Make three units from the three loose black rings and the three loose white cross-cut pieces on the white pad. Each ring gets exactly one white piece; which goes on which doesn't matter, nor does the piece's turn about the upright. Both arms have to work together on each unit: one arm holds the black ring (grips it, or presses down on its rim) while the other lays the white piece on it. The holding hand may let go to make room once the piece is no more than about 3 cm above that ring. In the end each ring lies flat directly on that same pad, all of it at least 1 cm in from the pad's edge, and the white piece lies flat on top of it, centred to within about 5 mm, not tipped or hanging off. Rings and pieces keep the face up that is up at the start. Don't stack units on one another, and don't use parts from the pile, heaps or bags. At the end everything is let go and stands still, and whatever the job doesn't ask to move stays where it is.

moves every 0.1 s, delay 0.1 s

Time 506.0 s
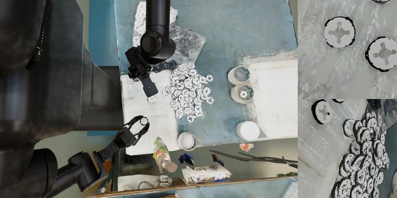C585 R494701246564551557567500425037e394616183 L489701293500600500411500455035e498605363

R492498536 L502491489500492499490
R493497535501498500490 L499493488500493500490
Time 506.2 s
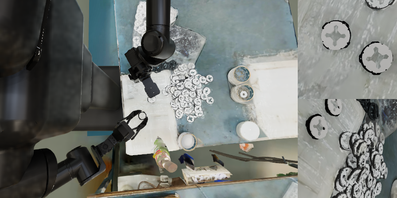C585 R492701250564551558567500426037e394616184 L490699292501600500413501451035e498606363

R492499536 L500493488500493500490
R493500536501499499490 L501494488500493500490
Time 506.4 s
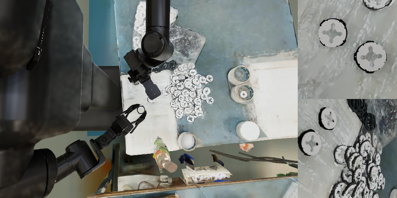C585 R491701257563551559568500427037e393618187 L490698290501600501415501447035e498606362

R492500535501498500490 L501495488499493500490
R493505529 L500496488499494499490
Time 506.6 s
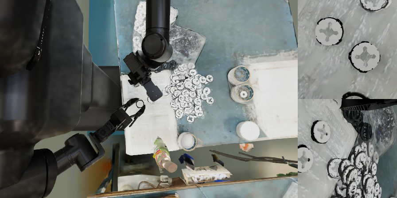C585 R488701266562550560570500428037e393620191 L490697287500600500419500441035e498607361

R495506525 L500496490500494499490
R495507521500499500490 L498496491500496500490
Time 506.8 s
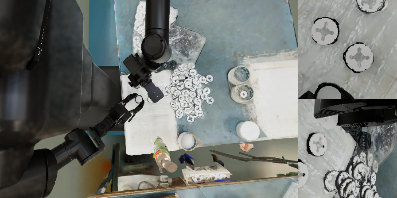C585 R488701270562550560570500428037e393621192 L490696285501600500421501439035e498608360

R495506516 L500497493500497500490
R496505512 L500498494500497500490e505495495
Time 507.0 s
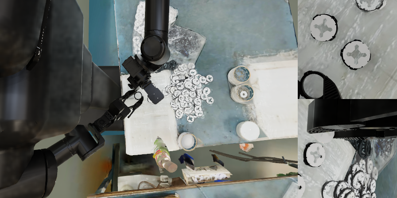C585 R487702274561550561570500429037e393622195 L489696284501600500423501437035e498608359

R497504510 L500499495e506493496
R498506505 L500498495500497500490
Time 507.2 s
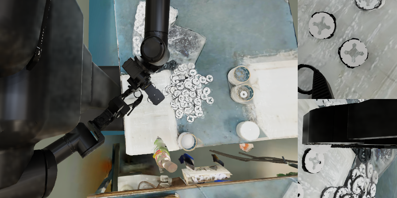C585 R486703277561550561571500429037e393623196 L489696282501600500424501435035e499607358

R499508501 L499498494500496500490
R499509500 L499498493500496499490
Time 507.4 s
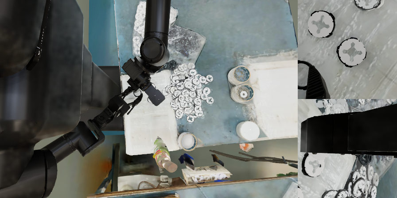C585 R486704277561550561571500429037e393624197 L489695282500600500426501433035e499607358

R500508500 L498498492500496500490
R500508500 L497498492500496500490e505495494
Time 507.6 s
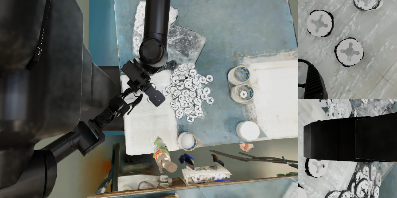C585 R486706277561550561571500429037e394625197 L489695280501600501428501431035e499607357

R500505500 L499499495e506492495
R500502500
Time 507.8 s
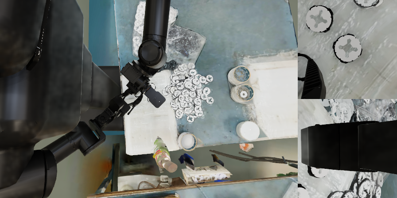C585 R486707277561550561571500429037e395625198 L488695279501600500430501429035e500607356

hold
hold
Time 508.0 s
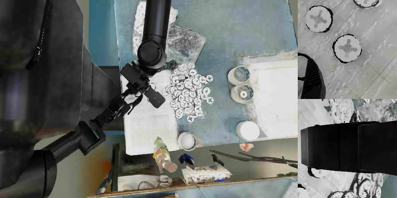C585 R486707277561550561571500429037e395625198 L488695279501600501430501429035e501606355

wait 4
R499501500500499500507 L499509502500500500507
L499519504
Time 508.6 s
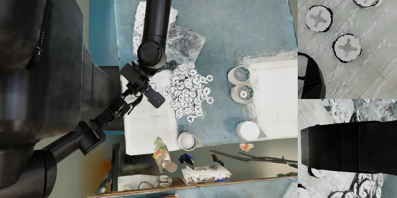C585 R486707277561550561570500429037e395625198 L489695279501600500429501429035e500606355

L496527503
L495528500
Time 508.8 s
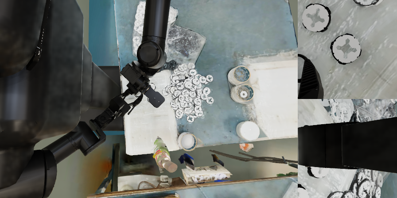C585 R486707277561550561571500429037e395625198 L489699279501600500429501429035e500607355

L491522495
L490515493
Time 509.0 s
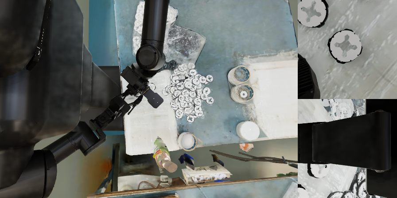C585 R486707277561550561571500429037e395625197 L487705279501600501429501429035e498610353

L489509491
L491506493
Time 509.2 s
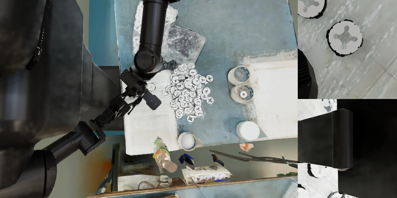C585 R486707277561550561571500429037e395625197 L485707277501600500429501429034e498612352

L496504497
L499503500
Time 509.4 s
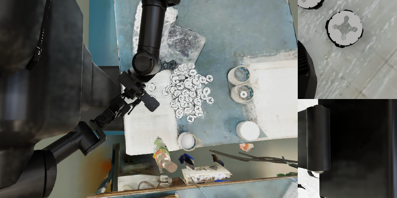C585 R486707277561550561571500430037e395625197 L484708275501600500429501429034e498613350

L500503501
L499503500
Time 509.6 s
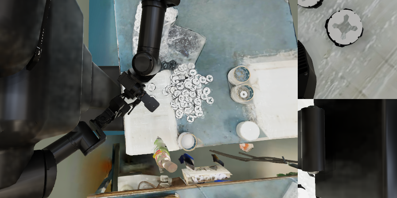C585 R486707277561550561571500430037e395625197 L484708275501600500430501429034e497613350

R499501500500500500516e503500496 L499502500500500500519
R500501500500500500516e503500496 L500502501500500500519
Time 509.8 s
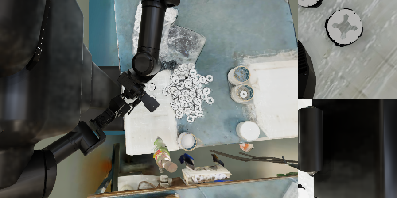C585 R486708277561550561571500430040e395625197 L484708275501600500429501429037e497613350

R500500500500500500512 L500501501500500500515
R500499500500500500505 L500501501500500500506
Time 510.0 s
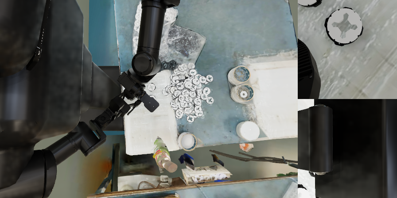C585 R486708277561550561571500430051e396625196 L484708275501600500429501429050e497613350

hold
hold
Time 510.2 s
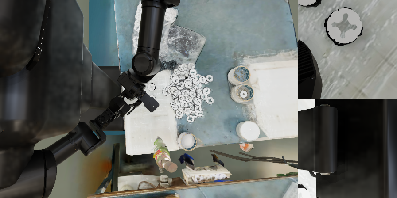C585 R486708277561550562571500430051e396625196 L484708275501600500429501429051e497613350

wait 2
R498492498 L500493502
R496485496 L500485502
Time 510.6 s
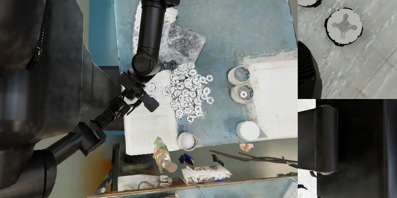C585 R485708277560551561571500430052e395625196 L484708276501600500429501429052e497613350

R492479490 L507474504
R489478484 L511467507
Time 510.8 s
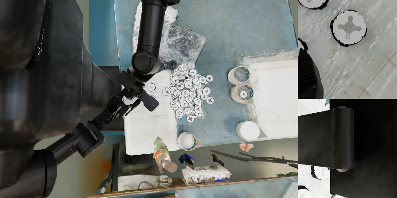C585 R483705276560551562572500430052e394623194 L483705276500600501429501429052e498611352

R490484486 L512473506
R489486485 L512476502499500499496
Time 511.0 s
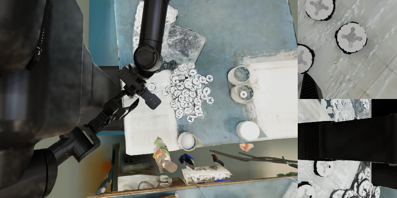C585 R480702272560551562572500430052e391618190 L486697278501600500429501429052e499608355

R487487483 L512477500
R489490485 L512480499
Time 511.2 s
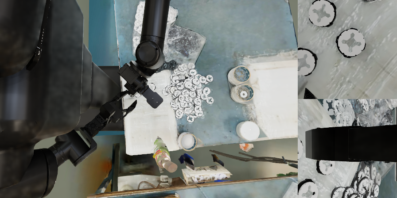C585 R477700270560551562572500430052e390616188 L487694278500600500429500429050e500606356

R492492488 L511484499e511481498
R493493489 L510486500e511479497
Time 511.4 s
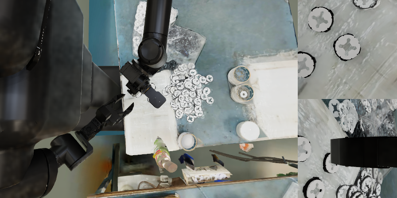C585 R474699267560551562572500430052e389613186 L489691278500600500430500429049e502603356

R493495490 L511488500
R495495492 L508491500
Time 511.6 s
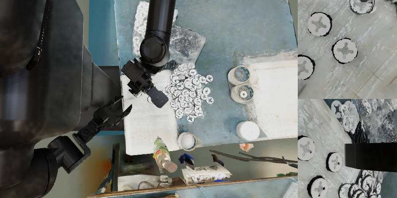C585 R472698264560551562572500430052e388610184 L491688279501600500430501429049e504599356

R497496493 L506493499
R498496493 L506493499
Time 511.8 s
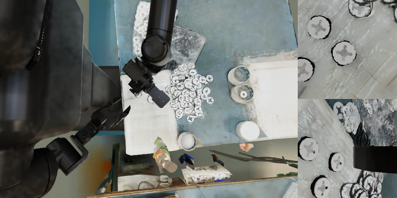C585 R471698263560551562572500430052e387609183 L492687279501600500429501429049e504598356

R498496494 L506493499e506486497
R498497494 L506493499e507485496
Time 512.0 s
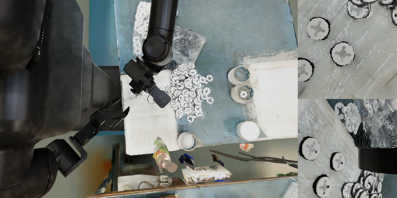C585 R470697262560551562572500430052e387608182 L493685278500600500430500429049e505596355

R498497494 L506493500
R500498495 L503496500
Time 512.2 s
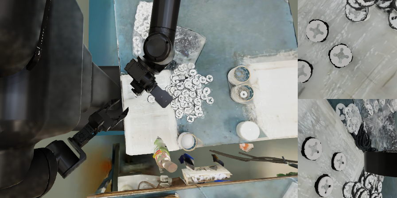C585 R469697261560551562572500430052e387607182 L494684278501600500430501429049e506594355

R502498498 L501498500
R503498499
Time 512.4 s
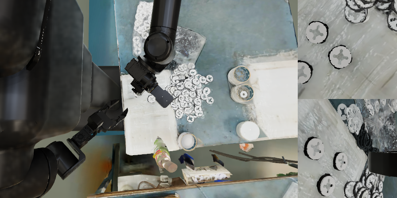C585 R468697261560551562572500430052e387607181 L494684278501600500430501429049e506594355

R504497499
R504497499
R503497499
R503497500
R504497500
R504497500
R504497500
R504497500
R504497500
R504498500
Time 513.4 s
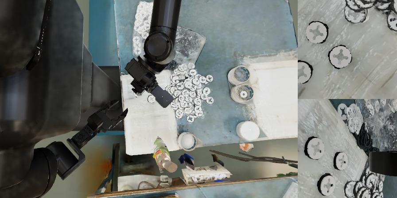C585 R468697260560551562571500430052e387607181 L494683278501600500429501429048e506593355

R503498500
hold
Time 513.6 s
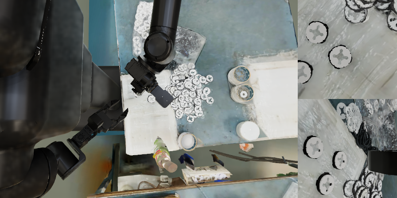C585 R469697260560551562571500430052e387607181 L494683278501600500429501429048e506593355

hold
hold
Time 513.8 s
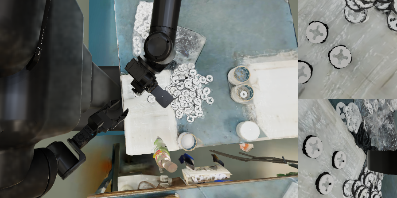C585 R469697260560550562571500430052e387607181 L494683278501600500429501429048e506593355

hold
hold
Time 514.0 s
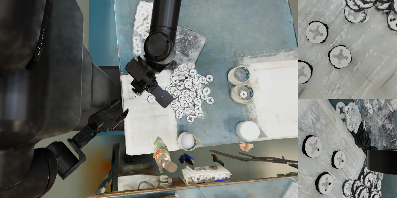C585 R469696260561550562571500430052e387607181 L494683278501600500429501429048e506593355

hold
hold
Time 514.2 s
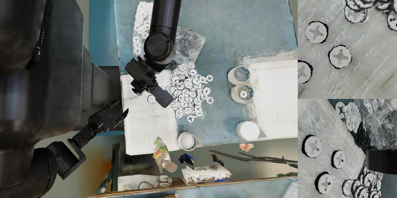C585 R469696260561550562571500430052e387607181 L494683278501600500429501429048e506593355

hold
hold
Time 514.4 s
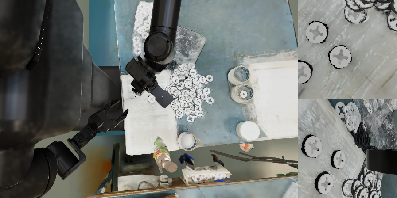C585 R469696260561550562571500430052e387607181 L494683278501600500429501429048e506593355

hold
hold
